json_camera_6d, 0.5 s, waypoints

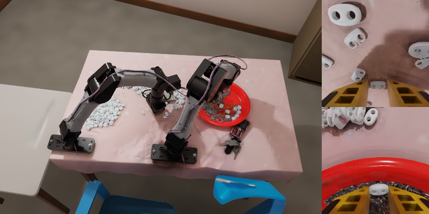R 210 -52 1363, -41 35 84, 34 -80 50, 20. L -29 18 1335, -9 56 82, 48 75 -46, 22. Camera 1162, 0 -52 -85
{"right": {"position": [0.210, -0.052, 1.363], "rotation": [-0.845, -0.491, -0.211, 0.339, -0.798, 0.499], "gripper": 0.020}, "left": {"position": [-0.029, 0.018, 1.335], "rotation": [0.871, -0.357, 0.337, 0.483, 0.747, -0.456], "gripper": 0.022}}

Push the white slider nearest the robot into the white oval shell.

{"right": {"position": [0.209, -0.052, 1.364], "rotation": [-0.844, -0.493, -0.210, 0.341, -0.796, 0.500], "gripper": 0.013}, "left": {"position": [-0.028, 0.021, 1.340], "rotation": [0.870, -0.357, 0.339, 0.484, 0.745, -0.459], "gripper": 0.022}}
